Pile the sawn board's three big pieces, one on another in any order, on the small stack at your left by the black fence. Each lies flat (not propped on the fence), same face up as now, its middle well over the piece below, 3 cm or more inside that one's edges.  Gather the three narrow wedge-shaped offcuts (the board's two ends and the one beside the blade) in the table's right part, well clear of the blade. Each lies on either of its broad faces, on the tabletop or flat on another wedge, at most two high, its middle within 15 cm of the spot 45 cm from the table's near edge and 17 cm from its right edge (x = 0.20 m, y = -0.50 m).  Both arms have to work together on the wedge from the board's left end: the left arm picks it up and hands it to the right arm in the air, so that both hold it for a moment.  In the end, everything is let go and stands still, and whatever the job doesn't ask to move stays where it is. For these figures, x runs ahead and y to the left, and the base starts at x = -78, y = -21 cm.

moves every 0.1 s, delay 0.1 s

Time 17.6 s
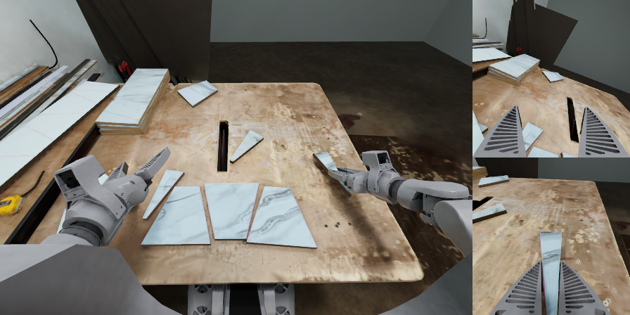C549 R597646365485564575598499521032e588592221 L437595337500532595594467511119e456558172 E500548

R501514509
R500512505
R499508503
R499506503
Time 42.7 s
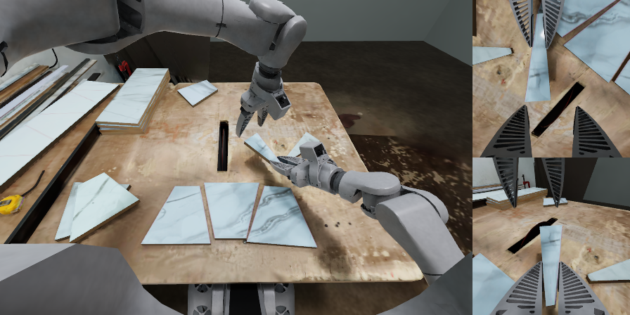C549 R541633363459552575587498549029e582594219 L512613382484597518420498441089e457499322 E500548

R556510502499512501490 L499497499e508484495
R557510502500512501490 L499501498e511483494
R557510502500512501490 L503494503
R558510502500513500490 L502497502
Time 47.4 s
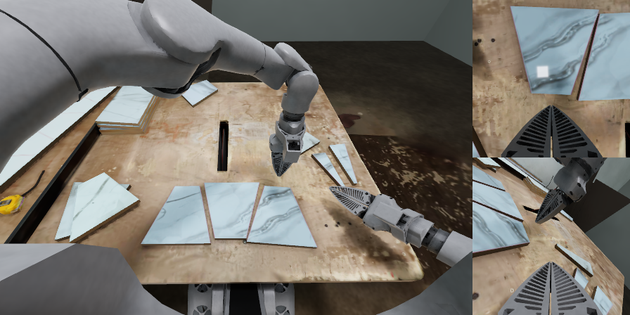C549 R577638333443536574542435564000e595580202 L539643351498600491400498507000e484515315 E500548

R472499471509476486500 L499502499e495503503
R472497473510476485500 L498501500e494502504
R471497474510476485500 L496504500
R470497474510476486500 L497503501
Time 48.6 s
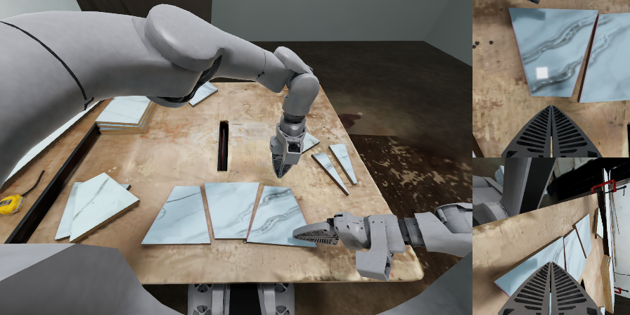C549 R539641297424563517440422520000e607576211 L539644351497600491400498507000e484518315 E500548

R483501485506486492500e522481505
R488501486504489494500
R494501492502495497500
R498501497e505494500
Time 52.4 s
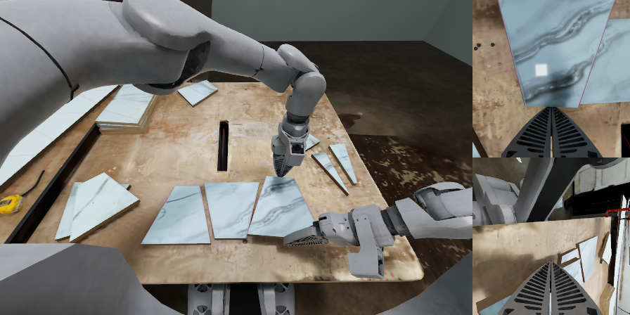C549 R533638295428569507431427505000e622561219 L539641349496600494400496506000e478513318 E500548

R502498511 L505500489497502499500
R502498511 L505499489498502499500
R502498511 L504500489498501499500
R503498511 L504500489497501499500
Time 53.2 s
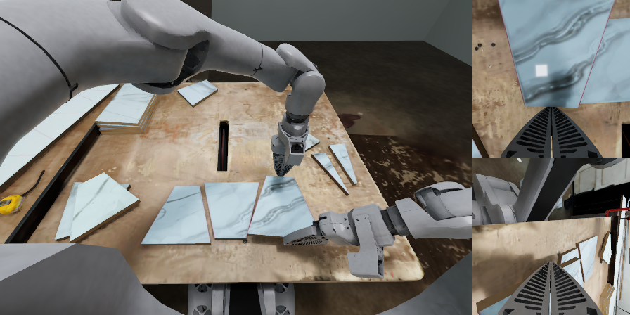C549 R533638295428569508431427505000e622561220 L539640349496600494400497506000e477513319 E500548

R494498513 L496500488
R486498515 L487500487
R477497520 L476500489
R472497522503502499500 L471500491
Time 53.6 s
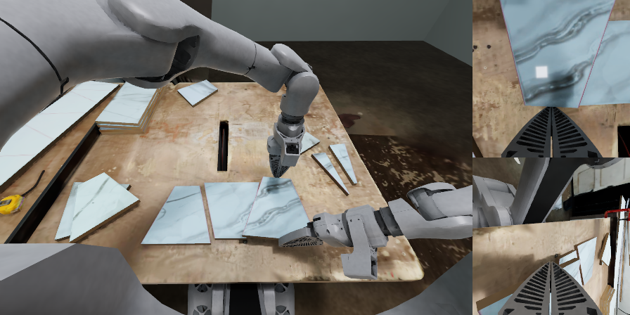C549 R528639294427568506432427506000e623562221 L534641348496600493400497506000e473511320 E500548

R471496523503502499500 L469499492
R471496524503503499500 L469499492
R471495526504503499500 L469499492e475485503
R470495527504503500500 L469499491e475486502
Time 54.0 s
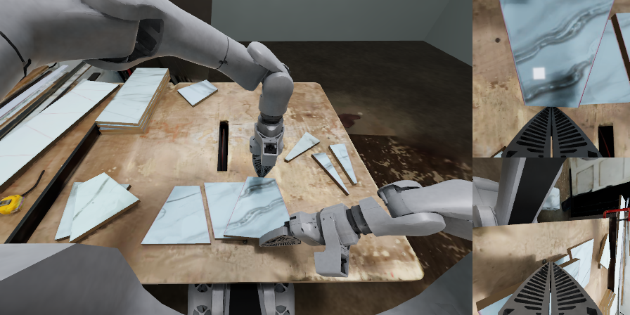C549 R515639294428569505431428507000e623564228 L520641349496600494400497506000e462506323 E500548

R470494528504503500500e485527516 L469498492
R470493528504503500500e480530515 L468499491
R468492528504503500500 L467500490
R468493527504503500500 L467500489497502499500
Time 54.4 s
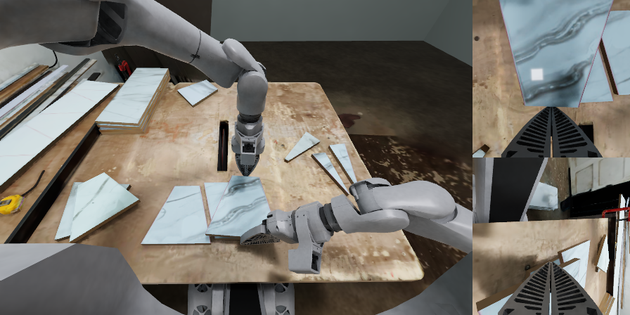C549 R501639296428569505431428506000e617574233 L506641350497600494400497505000e451501323 E500548

R467494528504503500500 L467500488497502499500
R468495527504504500500 L467500486497501500500
R469495527504504500500 L467500486496501499500e469500497
R469496526503504500500 L468500486496502499500e468502496
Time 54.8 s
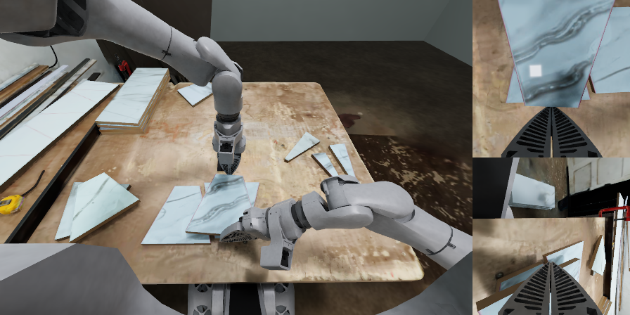C549 R485639298427569505432427506000e605586238 L490640353496600496400497505000e439499322 E500548

R469497525503503500500 L467502484495502499500
R469497525503503499500 L467502483495502499500
R469497525503504499500 L467501484496502499500
R469497526503504500500 L468501485496502499500
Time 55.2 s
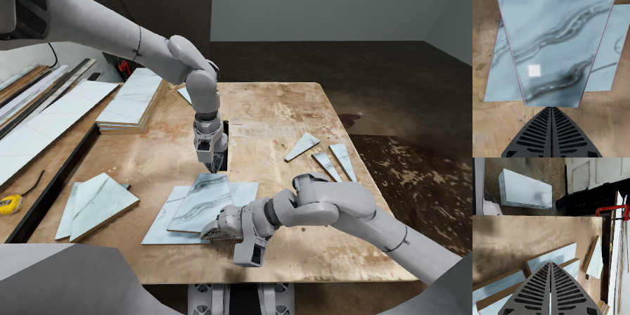C549 R471638299427569505432427505000e593593242 L476640354496600496400497505000e428498320 E500548

R470498525503504499500 L468501484495502499500
R470498524503504499500 L467501484495502499500
R469498524503504499500 L467502485495501499500e475505491
R470498524503504499500e475505520 L467502485495501499500e475506491
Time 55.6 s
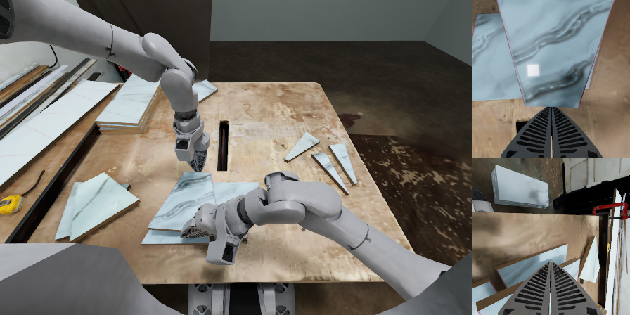C549 R457638300427568506432427505000e581598246 L462640355497600496400497506000e420498317 E500548

R470498523503503499500e477504521 L466503484495501499500
R471498525503503499500 L466503486496501499500
R469498525503504499500 L465503486496501500500
R469498524503504499500 L466502485496501500500
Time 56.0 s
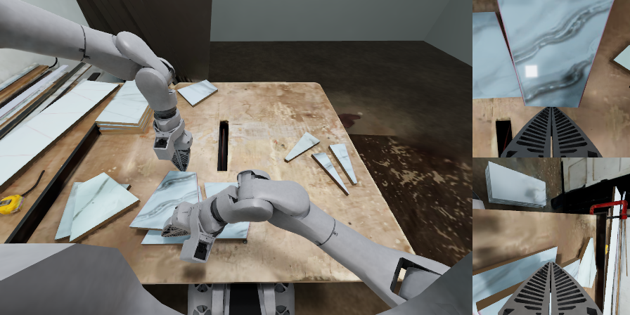C549 R443639301427569505432427505000e570599251 L448640356496600496400496505000e412499313 E500548

R469498524503504499500e474499519 L466502485495502499500
R469498523503503499500e475498520 L466502485495502499500
R469497525503503500500 L465502486496501499500e482508490
R468496524503504500500 L464503485496501499500e482509489
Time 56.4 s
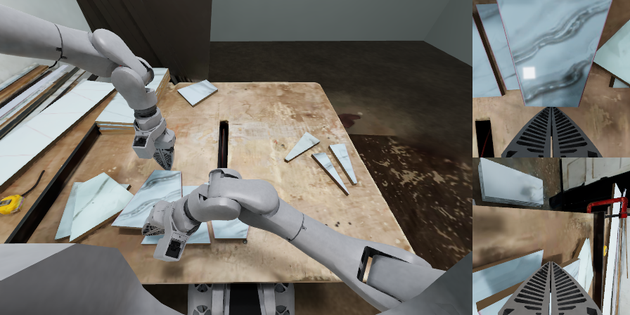C549 R429639303428569506431427505000e559599256 L434640357496600497400497506000e406500309 E500548

R468497522502504500500 L465505482495500499500
R468497522502503500500 L465504482495501500500
R468497523503503499500 L466503484495501499500
R468497523503503499500 L466504483495501499500
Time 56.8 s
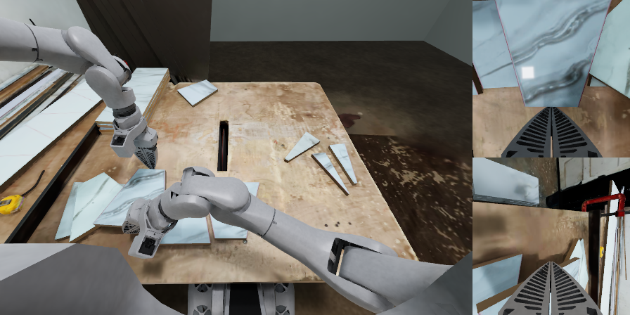C549 R415639304428569506431428505000e548597259 L419640358497600497400497506000e401502306 E500548

R467496522502503500500e473489517 L465504482495501500500
R467496522502504500500e474487517 L465504482494501500500
R468496523503504500500 L466504482494500499500
R468496522503503500500 L465505481495500499500
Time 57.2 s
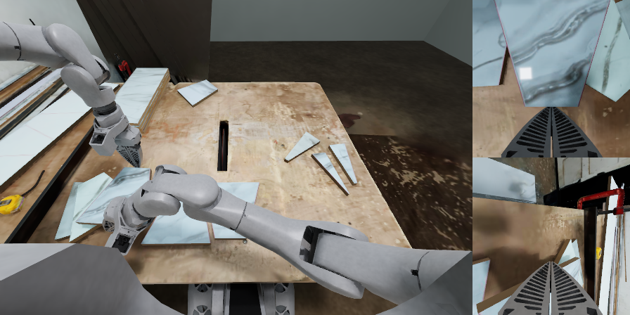C549 R403639305428569506431427505000e538593263 L407640360496600497400497507000e399503304 E500548

R468497522502503500500 L464504481495500500500
R470497521502503499500 L467504480494500500500
R481497520503503499500 L479504479494500500500
R485497520503503500500e489488513 L483504478494500500500e505497505
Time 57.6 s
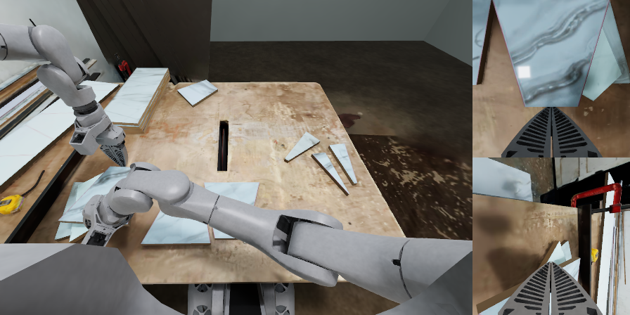C549 R389639306428569506431427505000e526587266 L393640361497600497400497507000e399504304 E500548

R486499520503503500500e490488514 L482504479494500500500e507497506
R488498526503504499500 L483500487496500500500
R491499522502504499500 L485503485495499500500
R495499518502504499500 L489504482495499500500
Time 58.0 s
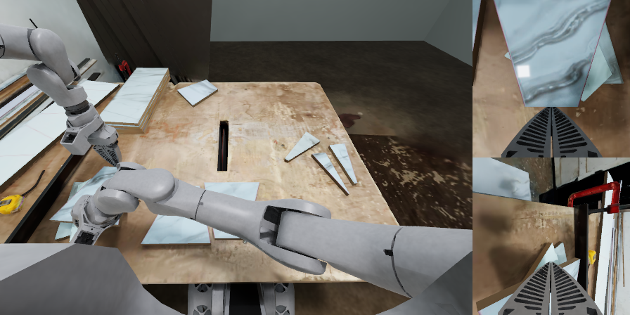C549 R383639306428569506432427505000e522583269 L388640361497600497400498508000e400504306 E500548

R499503516502504499500 L492508481495499501500
R501505516502503500500e503498510 L493510481495499501500e507501507
R502506517503503500500e504498512 L494510482495499500500e509500507
R504506524503504499500 L498504489497499500500
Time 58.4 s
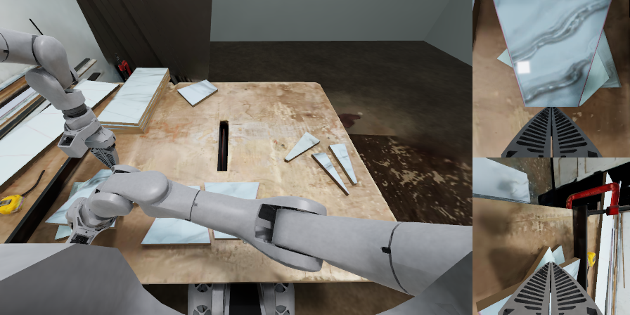C549 R381640305427568505432427505000e521582269 L386643359497600495400497508000e402504307 E500548

R503507521502504499500 L497506486497499500500
R503506517502503499500 L495508483496499500500
R502506516502503499500 L495509481495499500500e505503505
R502503517502503499500 L495507482495499501500e505502505
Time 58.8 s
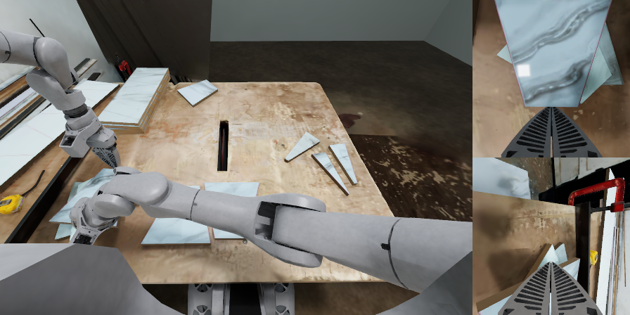C549 R381642306427569506432427505000e521581271 L386644361498600496400498508000e403505308 E500548

R503501517502503499500e502498508 L497503484496499501500
R504500517502503500500e503499508 L497502484496499501500
R504500518502503500500 L498502483496499500500
R504501518502503499500 L499502483496499500500
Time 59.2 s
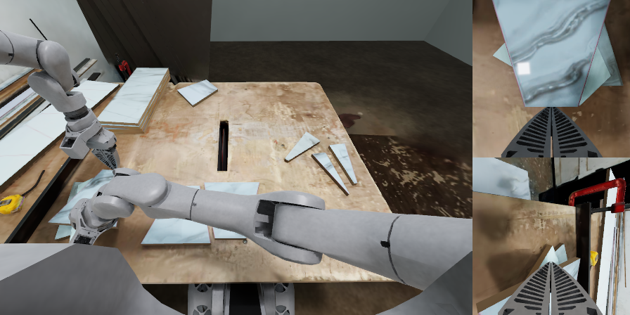C549 R381642306427568506432427505000e521581271 L385645360497600496400497508000e404505309 E500548

R504501517502503499500 L499502483496499500500
R504501517502503499500 L498502483496499500500
R504501518502503499500 L499502483496499500500
R504501518502503499500 L499503483495499500500
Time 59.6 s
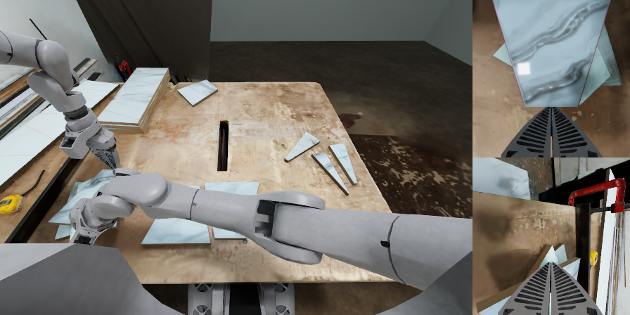C549 R381642306427568506432427505000e521581271 L385645360497600496400497508000e404505309 E500548

R504501517502503499500 L498503483495499500500
R504501516502503499500 L497503482495499500500
R504501516502503499500 L496502482496499501500
R504501516502503499500 L496503481496499501500
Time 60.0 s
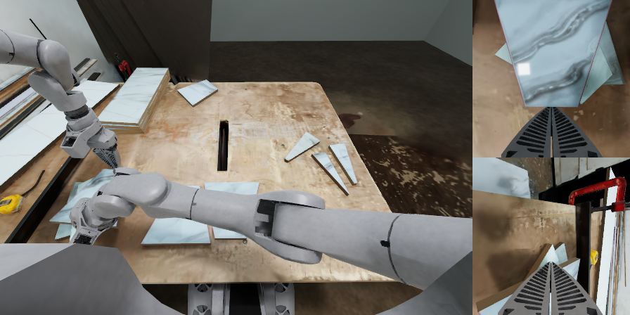C549 R381642306427569507432427505000e521581272 L386645361497600496400498508000e404505309 E500548

R504501516502503499500 L497503482495499500500
R504501516502503499500 L497503482495499500500
R504501516502503499500 L496503481495499501500
R504501515 L496503481496499501500
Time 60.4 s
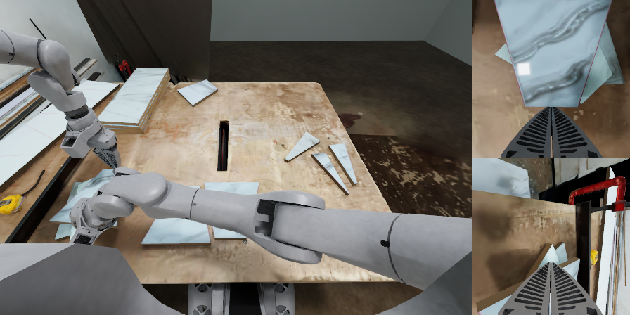C549 R381642306428569507432427505000e521581272 L386645361498600496400498508000e404505309 E500548

R504501515 L497503481496499501500
R504501516502503499500 L498502482495498500500
R504502516502503499500 L498502482495499500500
R504502516 L497503481495499500500
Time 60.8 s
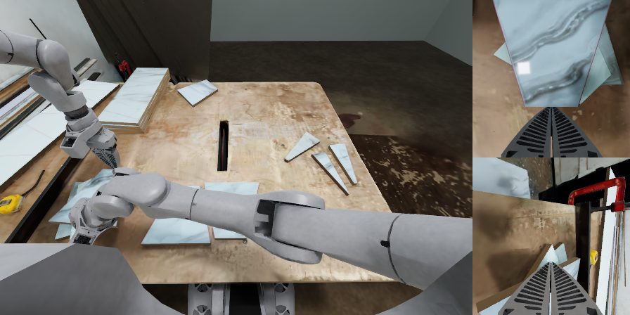C549 R381642306428569507432427505000e521581272 L386645361497600496400498508000e404505309 E500548

R504502516 L497503481495499500500
R504502516 L497503482496499501500
R504501516 L496503481496499501500
R504502516 L497503481495499500500
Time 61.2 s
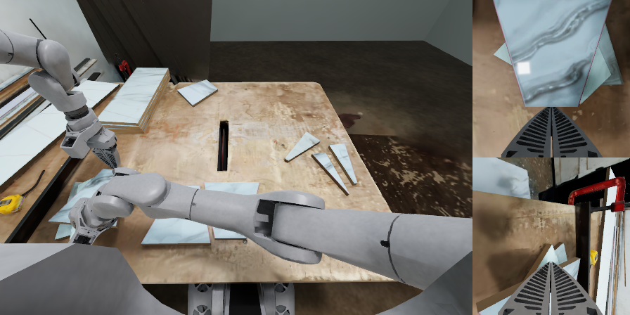C549 R381642306428569507432427505000e521581272 L386645361497600496400497508000e404505309 E500548

R504502516 L498503482495499500500
R504502516 L496503482495499501500
R504501516 L495503482495499501500
R504501516 L495502481495499501500
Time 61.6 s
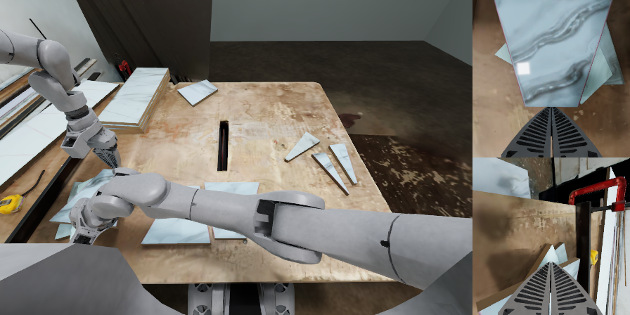C549 R381642306428569507432427505000e521581272 L386645361497600496400498508000e404505309 E500548

R504501516 L496502481496499500500
R504501516 L496502481496499500500
R504501516 L496503482495499501500
R504501516 L495503482495499501500
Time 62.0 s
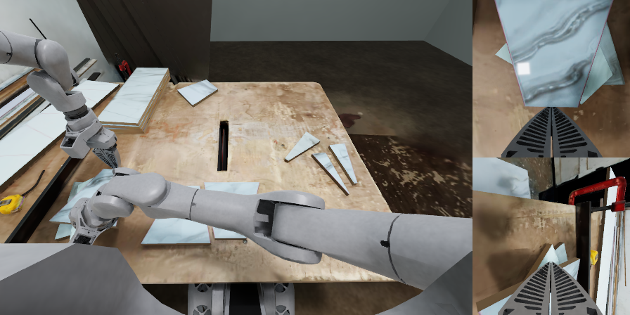C549 R381642306428569507432427505000e521581272 L386645361498600496400498508000e404505309 E500548

R504501516 L495503481495499501500
R504501516 L496503481496499501500
R504501516 L496503482496499501500
R504502516 L497503482495499500500
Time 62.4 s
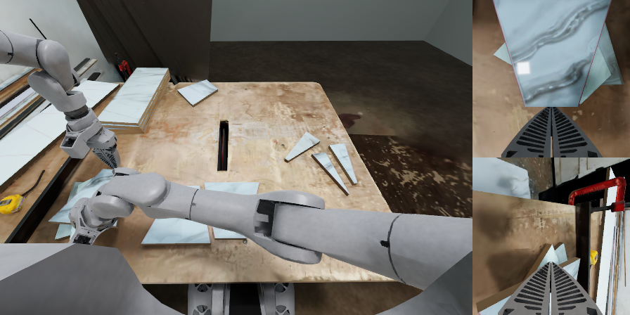C549 R381642306428569507432427505000e521581272 L386645361497600496400497508000e404505309 E500548

R504502516 L497503482495499500500
R504501516 L496503481495499501500
R504501516 L496502481495499501500
R504501516 L497502481495499500500
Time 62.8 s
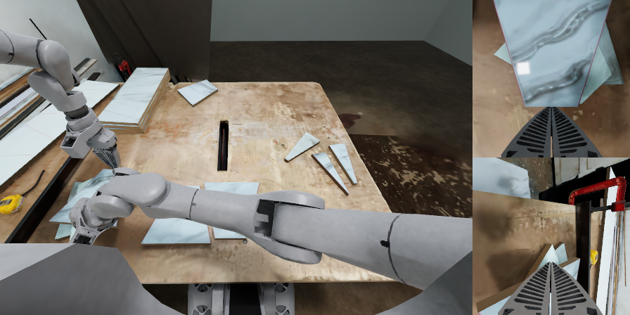C549 R381642306428569507432427505000e521581272 L386645361497600496400498508000e404505309 E500548

R504501516 L497502481495499500500
R504501516 L495503481496499501500
R504501515 L495503481496499501500
R504501516 L497503482495498500500
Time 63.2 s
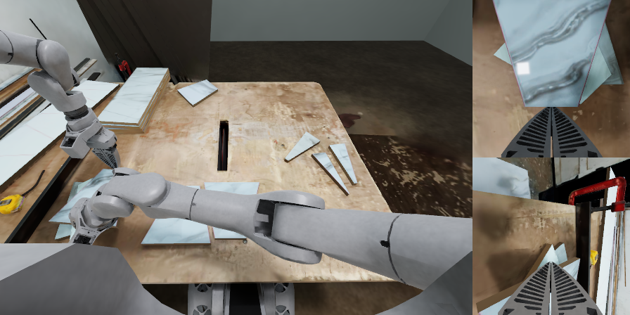C549 R381642306428569507432427505000e521581271 L385645361497600496400497508000e404505309 E500548

R504502516501503499500 L498503482495498500500
R504502516 L498503482495499501500
R504502516 L498502481495499501500
R504501516 L498502481495499500500
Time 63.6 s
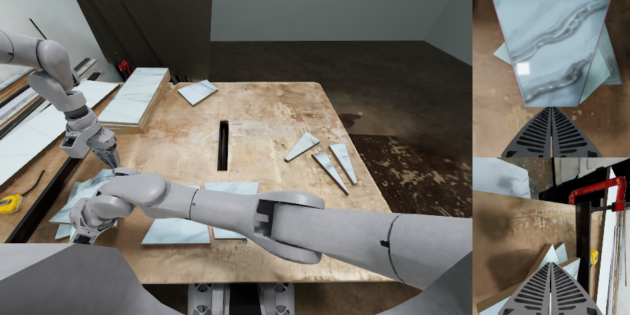C549 R381642306428569507431427505000e521581271 L385645361497600496400497508000e404505309 E500548

R504500515 L498502481495499500500
R504500515 L497502481495499500500
R504500515 L496503481495499501500
R504501516 L496503481496499501500
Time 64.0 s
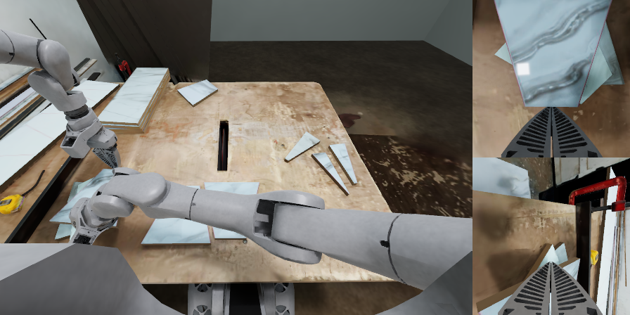C549 R381642306428569507431427505000e521581271 L386645361498600496400498508000e404505309 E500548

R504501516 L497503481496499501500
R504501516502503500500 L498502482496499500500
R504501517502503500500 L499502483495499500500
R504502517502503499500 L499503483495499500500
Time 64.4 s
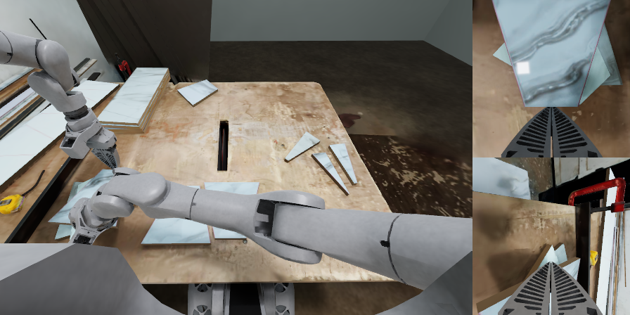C549 R381642306427568507432427505000e521581272 L386645361497600496400497508000e404505309 E500548

R504501516502503499500 L497503482495499500500
R503504513502503499500 L497504485496499500500
R502507510502502499500 L497506488496499501500
R502507508 L497506490496499501500
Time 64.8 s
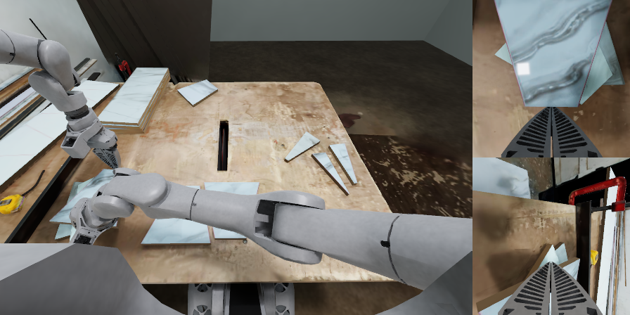C549 R381643306428569507432427505000e521581271 L386645361497600496400498508000e405505309 E500548

R502506506 L499505491496499500500
R501503502 L500502494496499500500
R500501498 L500499498497499500500
R499494494 L500493502
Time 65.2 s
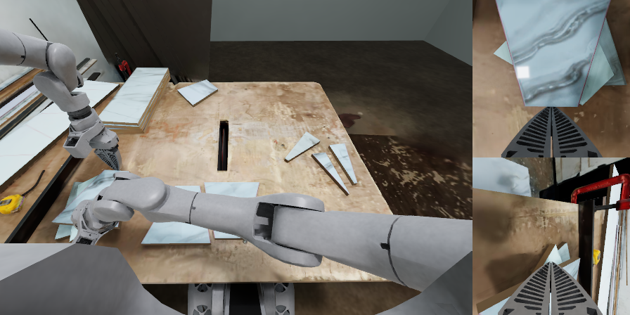C549 R381644306428569509431427505000e522582271 L386646361497600493400498508000e408507312 E500548

R500489490e505502504 L500488505e515497509
R504478491e510503509 L503477505e511486504
R509468499 L510465511
R529476500 L529475503
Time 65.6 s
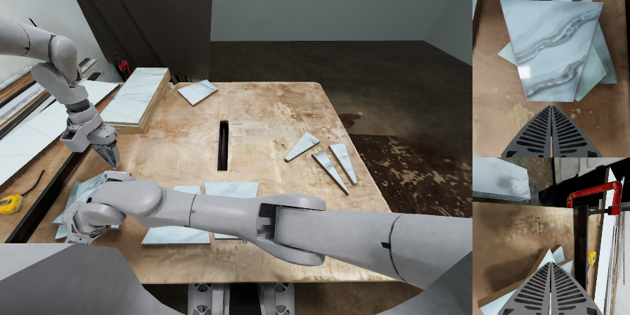C549 R382636303428569510431428505000e527584272 L387638363497600492400497508000e411504314 E500548

R548488499 L545489498
R561500498499499500500 L554498495499499500500
R565503498 L556501493
R567506497 L558502495500499500500
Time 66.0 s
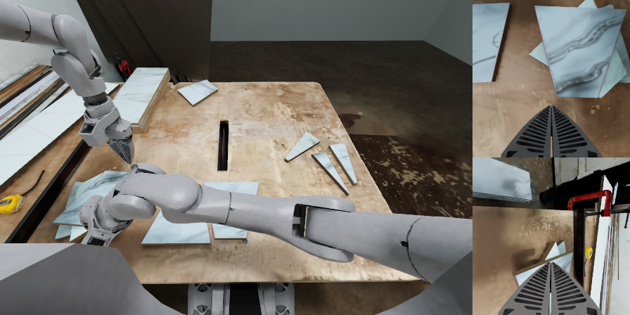C549 R400631302427568509432427505000e541590274 L404637362497600491400497506000e411499312 E500548

R567506495500499498500 L559502498
R567508495e564504501 L558503497500499500500
R566508495499498499500e566498499 L559503497
R567509498 L558503497
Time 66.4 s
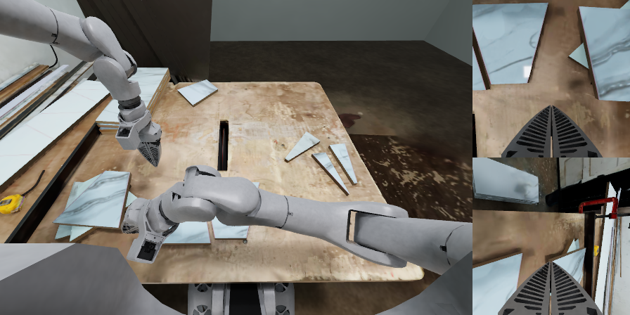C549 R428632300427568508432427504000e569593272 L431638360497600491400498504000e417496315 E500548

R567509498 L559504497500499500500
R567511495500498499500 L561504497
R566511495 L560505495
R567513495 L560505494500499500500e523507510
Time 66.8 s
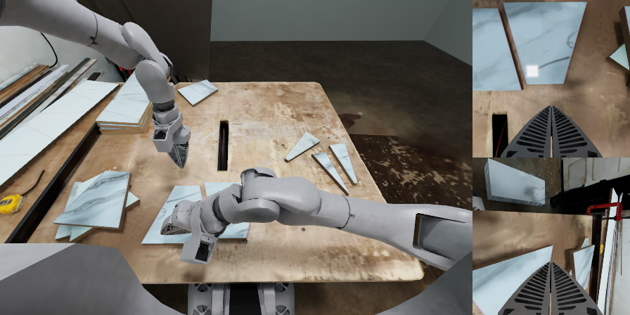C549 R454634300427568507432426502000e595587268 L455640359497600492400498502000e427496319 E500548

R567513494499499498500 L560506494e523510509
R566515494 L557508492
R563515495499498498500e546460475 L558507492
R555514494e535464477 L551505495499499500500
